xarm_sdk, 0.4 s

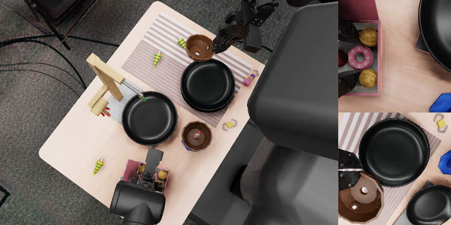R 265 -280 162, 21 36 -91, 82 44 36, 5. L 201 217 19, 5 -13 -99, -95 -31 0, 52. Camera 162 154 1058, 12 -17 -98, -83 -56 0
right.set_servo_cartesian([265.5, -280.1, 162.4, 158.3, -12.1, 122.7])
right.set_gripper_position(37)
left.set_servo_cartesian([201.2, 216.9, 19.4, -179.7, -8.0, -71.7])
left.set_gripper_position(411)

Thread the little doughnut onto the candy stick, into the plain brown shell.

right.set_servo_cartesian([265.4, -280.0, 162.4, 158.3, -12.0, 122.7])
right.set_gripper_position(0)
left.set_servo_cartesian([199.3, 217.0, 19.4, -179.8, -7.9, -71.7])
left.set_gripper_position(265)
